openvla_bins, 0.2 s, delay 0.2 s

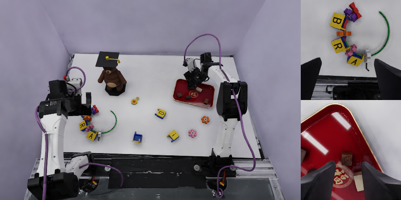R 249 -99 1110, -37 10 92, 72 -60 36, 40. L -326 47 848, -1 -6 100, 100 -1 1, 87. Camera 949, 0 -52 -86

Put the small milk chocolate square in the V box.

128 130 131 128 127 128 119 128 128 128 128 128 128 255
